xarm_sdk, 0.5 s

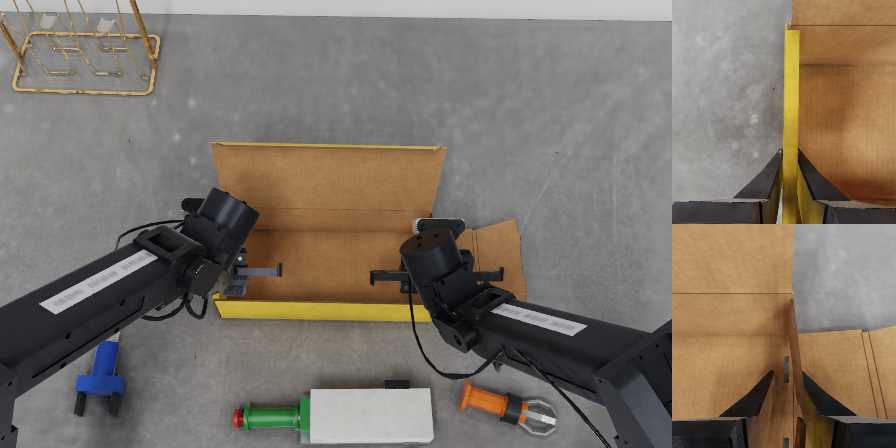R 372 -140 27, 69 3 -73, 2 -100 -3, 18. L 338 144 42, 37 1 -93, -1 -100 -1, 8. Camera 1 -3 853, 45 -1 -89, 1 -100 1
right.set_servo_cartesian([372.2, -139.6, 27.2, -177.9, -43.3, -0.6])
right.set_gripper_position(176)
left.set_servo_cartesian([337.5, 144.2, 42.2, -179.1, -21.6, -0.8])
left.set_gripper_position(82)

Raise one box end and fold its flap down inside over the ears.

right.set_servo_cartesian([355.7, -149.9, 85.3, -178.4, -45.2, 1.7])
right.set_gripper_position(182)
left.set_servo_cartesian([337.6, 144.0, 42.2, -179.2, -21.7, -0.7])
left.set_gripper_position(0)
